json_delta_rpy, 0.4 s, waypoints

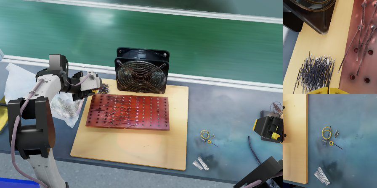R 279 -385 226, 47 46 -76, 0 -86 -52, 94. L 447 220 101, 43 -57 -70, -90 -27 -33, 0. Camera -116 -44 968, 54 7 -84, 13 -99 0

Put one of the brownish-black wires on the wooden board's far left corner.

{"right": {"position": {"x": 0.1, "y": 0.0, "z": 0.1}, "rotation": {"roll": 0.0, "pitch": -0.1, "yaw": 0.0}}, "left": {"position": {"x": 67.8, "y": 4.9, "z": -23.3}, "rotation": {"roll": 0.2, "pitch": -4.7, "yaw": -13.8}}}
